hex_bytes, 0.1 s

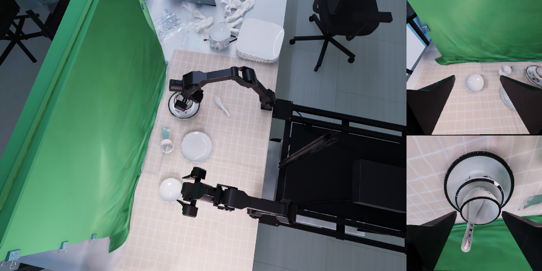R -110 1221 592, -28 95 12, -37 1 -93, 85. L -86 1007 80, -76 63 18, 23 0 97, 86. Camera 1322, 0 96 29, 100 0 0

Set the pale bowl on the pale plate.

7F48027BD800800800001800800800800800800000
